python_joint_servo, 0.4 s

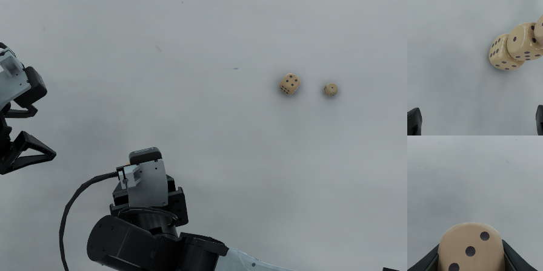R joints 70 95 58 -14 44 40, 243 26 139, 81 19 -56, 24 -97 1, 40. L joints -3 97 73 -62 44 52, 309 178 150, 2 -69 -72, -84 -40 36, 92. Camera 48 7 972, 29 -9 -95, -2 -100 9
right.servo_j([1.227, 1.658, 1.010, -0.240, 0.770, 0.698])
right.gripper.move(0.040)
left.servo_j([-0.053, 1.697, 1.277, -1.081, 0.763, 0.914])
left.gripper.move(0.092)

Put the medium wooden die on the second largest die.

right.servo_j([1.230, 1.639, 0.997, -0.187, 0.825, 0.688])
right.gripper.move(0.000)
left.gripper.move(0.093)
